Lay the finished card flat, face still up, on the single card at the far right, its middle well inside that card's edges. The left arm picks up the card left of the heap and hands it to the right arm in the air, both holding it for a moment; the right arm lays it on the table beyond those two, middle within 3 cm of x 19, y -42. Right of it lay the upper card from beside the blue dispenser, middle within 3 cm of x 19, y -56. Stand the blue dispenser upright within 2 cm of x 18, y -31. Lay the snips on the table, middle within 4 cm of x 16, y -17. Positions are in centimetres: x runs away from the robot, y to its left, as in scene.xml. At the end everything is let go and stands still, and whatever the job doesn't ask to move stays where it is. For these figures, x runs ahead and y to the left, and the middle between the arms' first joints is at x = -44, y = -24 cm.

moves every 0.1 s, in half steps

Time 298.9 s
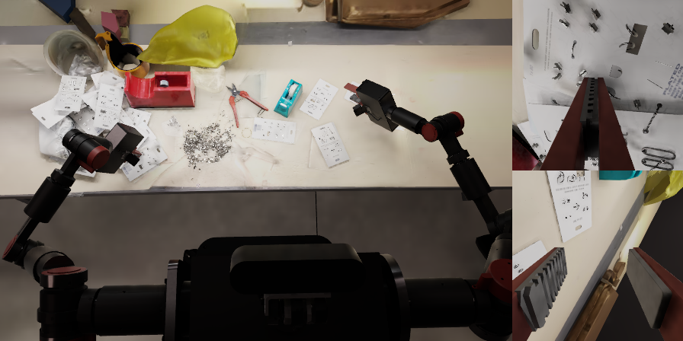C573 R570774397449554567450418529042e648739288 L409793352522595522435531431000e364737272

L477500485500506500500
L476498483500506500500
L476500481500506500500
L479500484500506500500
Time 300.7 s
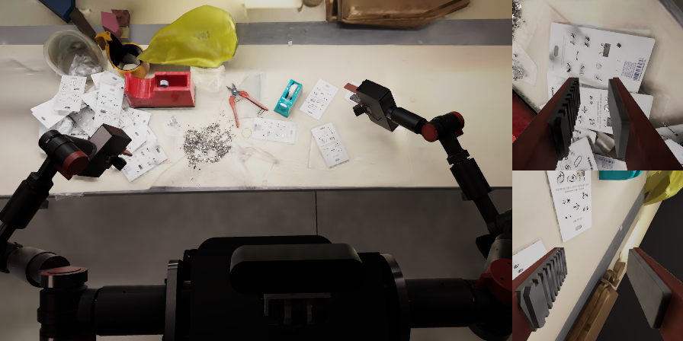C573 R570774397449554567450418529042e648739288 L407777344523595522433532433020e359730270

L540508547511468496493
L556514566515452494493
L566516577518446491492
L570516582520442490495
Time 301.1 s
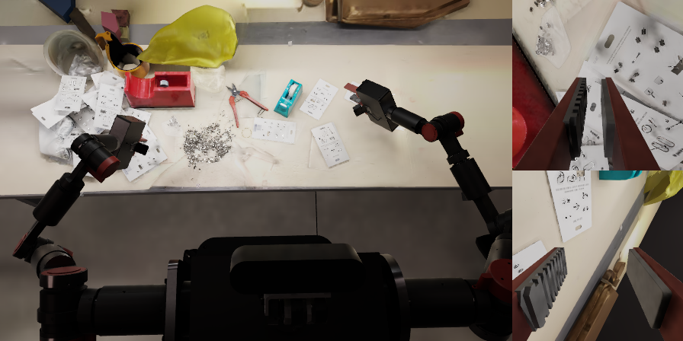C573 R570774397449554567450418529042e648739288 L418780359516590540463543417009e372741275

L570518582518444491500
L569520579517446494500
L553532561511464496493
L543546544507482497493
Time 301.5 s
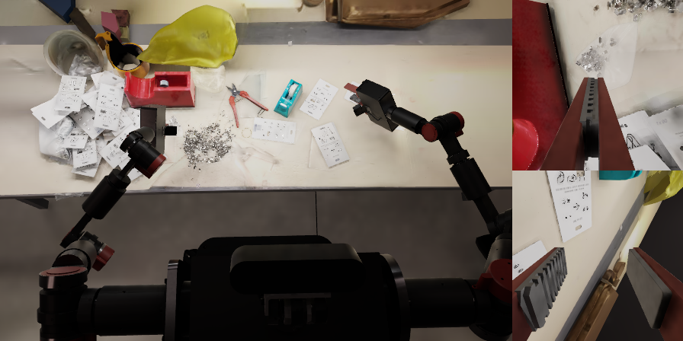C573 R570774397449554567450418529042e648739288 L431786373505585552493552415000e391750280

L525550527504492499500
L518548512
L506538504
L503528501
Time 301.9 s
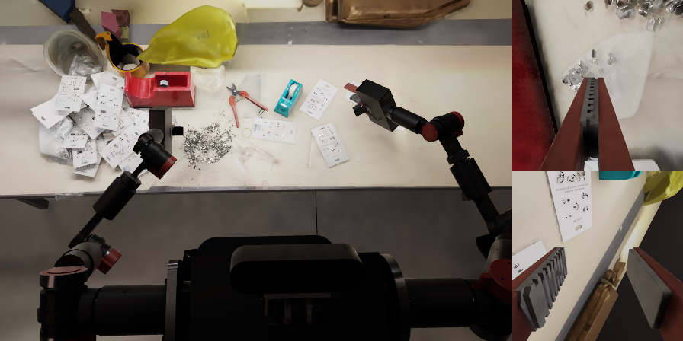C573 R570774397449554567450418529042e648739288 L433795376504584553495554416000e395752279

L494514511
L486504520
L483502522
L483502522
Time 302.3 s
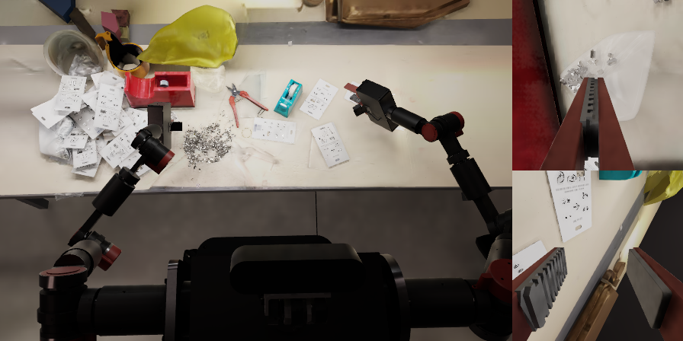C573 R570774397449554567450418529042e648739288 L432795381505584554495554416000e395751281

L488490509
L497478499
L504460481500500500514
L507442469500500500511
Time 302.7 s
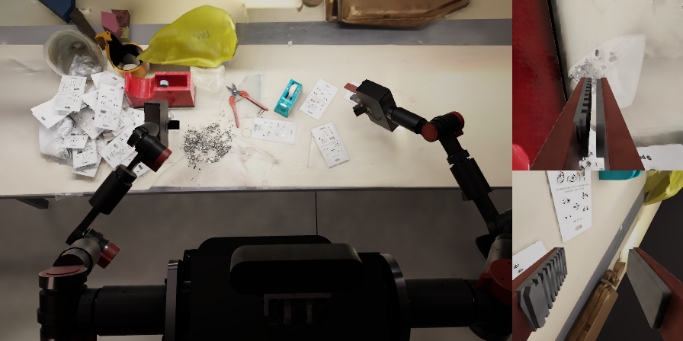C573 R570774397449554567450418529042e648739288 L431789378504585553495553416008e394750282

L510438460500500500521
L511438455500500500513
L509454467500500500512
L505470479500500500506
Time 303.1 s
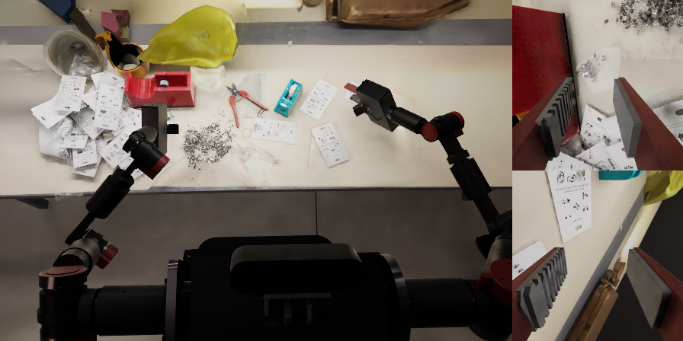C573 R570774397449554567450418529042e648739288 L433779371504585553495553415029e393750282

L503486490
hold
hold
hold
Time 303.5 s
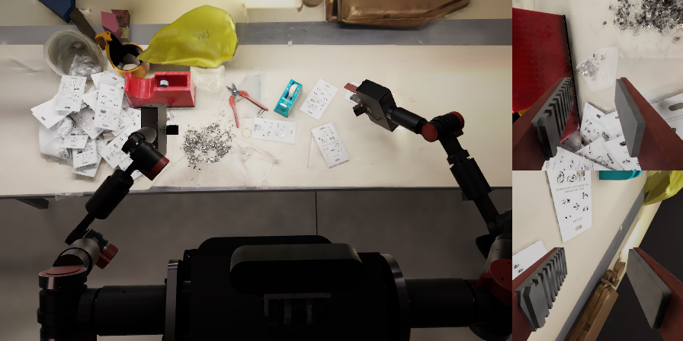C573 R570774397449554567450418529042e648739288 L433778370504585553495553415030e393750282

hold
hold
hold
hold
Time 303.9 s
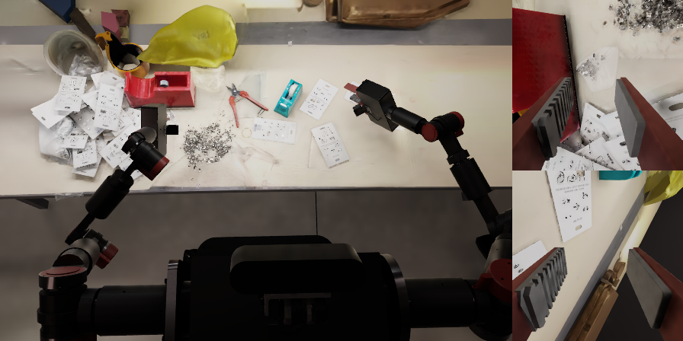C573 R570774397449554567450418529042e648739288 L433777370504585553495553415030e393750282

hold
hold
hold
hold
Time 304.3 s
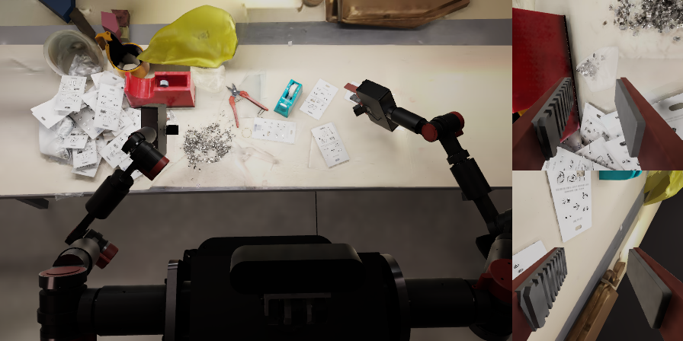C573 R570774397449554567450418529042e648739288 L433777370504585553495553415030e393750282

hold
hold
hold
hold
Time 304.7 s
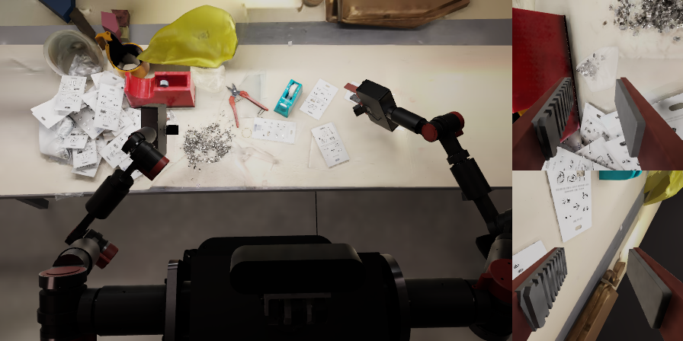C573 R570774397449554567450418529042e648739288 L433777370504585553495553415030e393750282

done
